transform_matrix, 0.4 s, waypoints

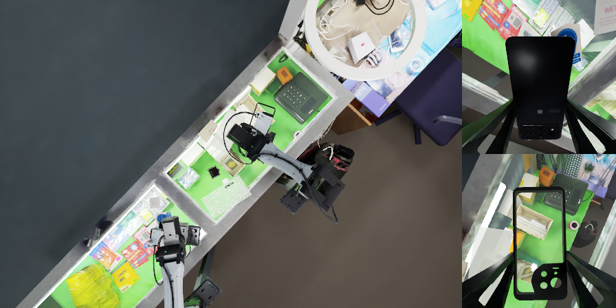R 294 -345 57, 19 -42 -89, -91 -42 1, 79. L 239 153 52, 9 3 -100, 61 -79 3, 72. Camera 269 -172 1321, 3 -3 -100, -72 -69 0
right matrix: 0.377 -0.907 0.187 0.294 -0.805 -0.421 -0.418 -0.345 0.458 0.007 -0.889 0.057; gripper: 0.079
left matrix: 0.787 0.610 0.093 0.239 0.610 -0.792 0.029 0.153 0.091 0.034 -0.995 0.052; gripper: 0.072

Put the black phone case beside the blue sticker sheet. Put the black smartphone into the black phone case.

right matrix: 0.415 -0.886 0.205 0.293 -0.786 -0.463 -0.409 -0.332 0.458 0.008 -0.889 0.068; gripper: 0.062
left matrix: 0.525 0.847 0.078 0.240 0.840 -0.531 0.111 0.195 0.136 0.007 -0.991 0.038; gripper: 0.056
